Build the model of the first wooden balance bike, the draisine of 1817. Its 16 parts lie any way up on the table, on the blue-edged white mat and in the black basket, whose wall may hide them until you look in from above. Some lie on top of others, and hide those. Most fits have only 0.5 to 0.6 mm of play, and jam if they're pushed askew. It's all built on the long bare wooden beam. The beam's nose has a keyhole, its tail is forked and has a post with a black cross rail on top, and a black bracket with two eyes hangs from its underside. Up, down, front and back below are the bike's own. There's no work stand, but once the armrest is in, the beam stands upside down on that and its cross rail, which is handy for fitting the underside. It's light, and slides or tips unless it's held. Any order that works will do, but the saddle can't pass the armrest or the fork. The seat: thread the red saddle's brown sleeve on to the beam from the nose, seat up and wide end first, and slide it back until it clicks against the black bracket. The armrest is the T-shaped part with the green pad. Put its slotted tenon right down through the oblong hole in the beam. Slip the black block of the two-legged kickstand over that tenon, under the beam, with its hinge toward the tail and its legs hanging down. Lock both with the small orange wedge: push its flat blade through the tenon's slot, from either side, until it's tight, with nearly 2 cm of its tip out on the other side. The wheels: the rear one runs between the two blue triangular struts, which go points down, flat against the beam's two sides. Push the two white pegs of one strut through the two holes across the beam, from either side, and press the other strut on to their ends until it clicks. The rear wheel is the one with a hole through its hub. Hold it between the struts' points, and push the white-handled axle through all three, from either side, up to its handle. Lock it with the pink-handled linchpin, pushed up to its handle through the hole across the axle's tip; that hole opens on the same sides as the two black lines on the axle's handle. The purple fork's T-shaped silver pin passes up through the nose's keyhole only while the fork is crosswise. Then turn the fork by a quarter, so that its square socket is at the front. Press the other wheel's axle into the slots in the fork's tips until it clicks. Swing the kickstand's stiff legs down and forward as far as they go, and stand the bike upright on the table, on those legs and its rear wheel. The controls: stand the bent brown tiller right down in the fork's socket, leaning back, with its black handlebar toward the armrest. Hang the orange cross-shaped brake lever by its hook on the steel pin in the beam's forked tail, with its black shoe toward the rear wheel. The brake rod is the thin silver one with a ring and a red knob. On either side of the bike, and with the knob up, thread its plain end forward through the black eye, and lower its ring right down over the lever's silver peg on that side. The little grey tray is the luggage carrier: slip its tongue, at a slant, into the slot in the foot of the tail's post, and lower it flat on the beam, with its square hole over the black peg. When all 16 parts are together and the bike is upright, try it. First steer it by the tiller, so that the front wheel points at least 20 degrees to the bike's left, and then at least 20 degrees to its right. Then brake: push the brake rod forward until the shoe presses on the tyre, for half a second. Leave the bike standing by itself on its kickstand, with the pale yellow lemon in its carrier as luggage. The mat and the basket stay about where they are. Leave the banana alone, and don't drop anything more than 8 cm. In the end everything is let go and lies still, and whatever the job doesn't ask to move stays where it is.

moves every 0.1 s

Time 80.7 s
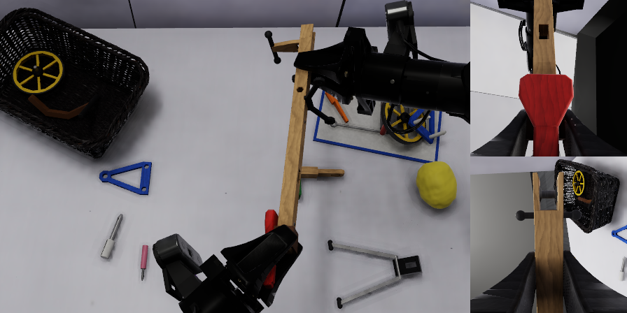C566 R519657354412531536528595486018 L514650296576484563470405512025

R496499495 L499503508
R495499495 L499503506
R494499494 L498503506
R495499494 L498503505
R495500495 L498503505
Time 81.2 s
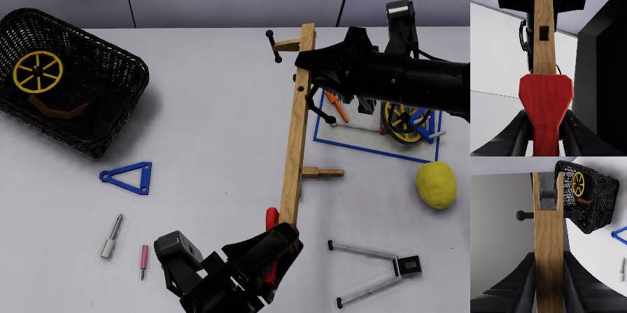C566 R519657354412531536528595486018 L514650296576484563471405512025

R496500495 L498503505
R498500497 L499502504
R503500501
R507500505
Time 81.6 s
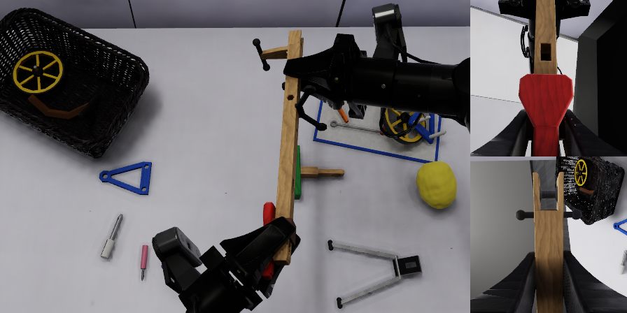C566 R515657351410531532529595488018 L513651298575485565471405512025

R508500506499503500490
R507500506499503500490
R507500505500503500490
R506500505
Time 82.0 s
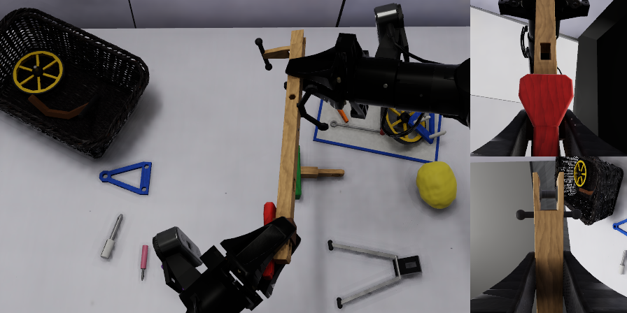C566 R516657351411531532529595488018 L513651298575485565471405512025

R504500504
R503500504
R503500504
R503500504 L499501505
R502500504 L499502512
